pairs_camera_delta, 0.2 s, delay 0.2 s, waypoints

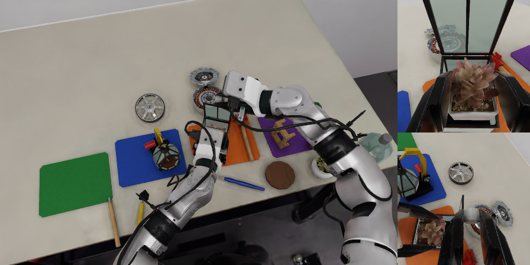R 48 -74 648, -80 -11 59, 23 -96 14, 17. L 42 3 716, 23 -66 72, 97 21 -12, 43. Camera 712, 0 -48 -88

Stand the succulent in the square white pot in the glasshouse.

R: position x=-1 y=+1 z=+0 rotation rx=+0.5 ry=+0.3 rz=-0.2 grip=-2 | L: position x=+2 y=+8 z=+10 rotation rx=-0.1 ry=+0.2 rz=+0.1 grip=-11
